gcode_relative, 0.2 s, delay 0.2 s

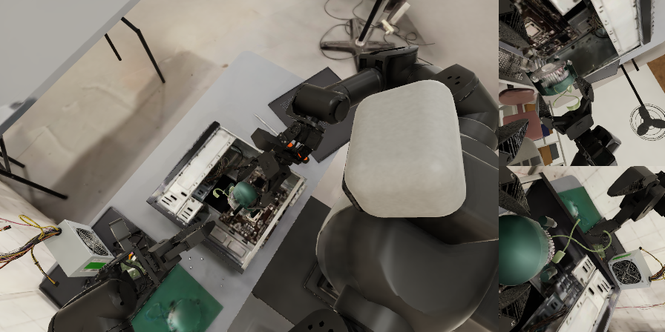R 309 54 220, 28 74 -62, 79 -54 -28, 88. L 332 165 263, -23 -92 -32, -45 -19 87, 92. Camera 179 203 985, 20 -29 -93, -82 -57 0

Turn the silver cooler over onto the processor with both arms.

T1 G91 G1 X0.0 Y-0.4 Z-11.1 A-3.2 B3.0 C-3.8 S48.0
T2 G91 G1 X-0.9 Y11.3 Z-3.3 A3.1 B-3.7 C-2.5 S52.1
